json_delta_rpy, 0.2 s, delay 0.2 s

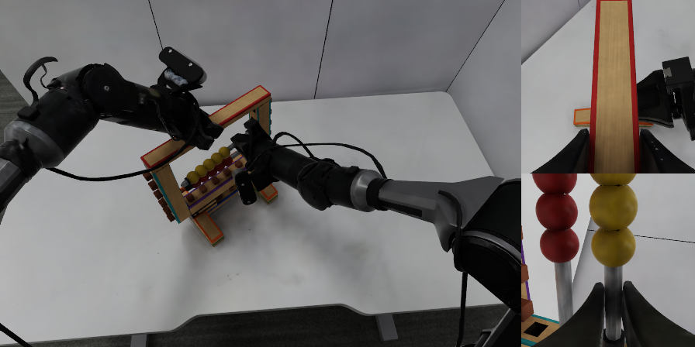R 412 36 179, 71 62 -34, 24 24 94, 10. L 384 83 269, 40 -52 -75, -79 -61 0, 31. Camera -3 8 704, 54 -2 -84, -5 -100 -1

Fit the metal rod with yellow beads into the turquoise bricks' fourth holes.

{"right": {"position": {"x": 0.7, "y": 0.6, "z": 0.0}, "rotation": {"roll": 0.1, "pitch": 0.1, "yaw": -0.6}, "grip": 0.00}, "left": {"grip": 0.00}}
